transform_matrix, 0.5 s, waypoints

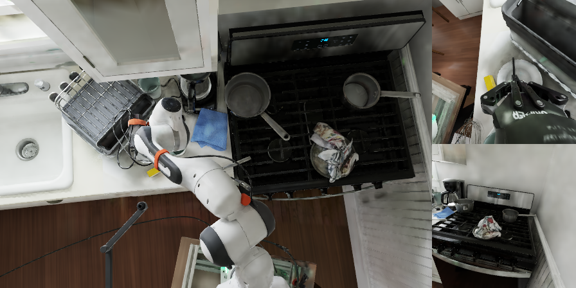R 442 506 70, -36 36 -86, 91 32 -25, 4. Camera 292 181 1350, 17 3 -98, 19 -98 0
matrix: -0.181 0.915 -0.361 0.442 0.877 0.317 0.362 0.506 0.446 -0.251 -0.859 0.070; gripper: 0.004

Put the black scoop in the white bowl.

matrix: -0.187 0.921 -0.342 0.441 0.886 0.309 0.346 0.515 0.424 -0.238 -0.874 0.054; gripper: 0.003
